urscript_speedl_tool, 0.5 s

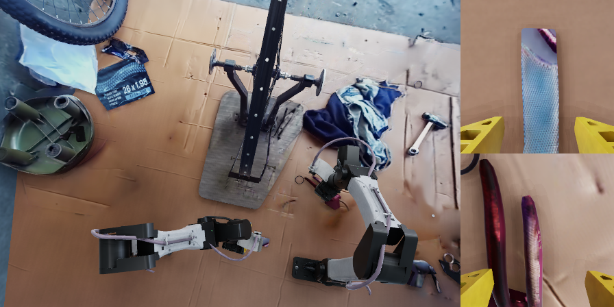R 357 992 139, 0 100 5, 68 -3 74, 66. L 57 1001 -48, 54 83 -13, -24 0 -97, 51. Camera 1021, 0 97 25, 100 0 0

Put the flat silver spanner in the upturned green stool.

speedl(in_tool([-0.002, -0.002, -0.003, 0.00, 0.00, 0.01]), a=5) # right
rq_move(73) # right
speedl(in_tool([-0.001, 0.000, -0.001, 0.01, 0.00, 0.01]), a=5) # left
rq_move(115) # left
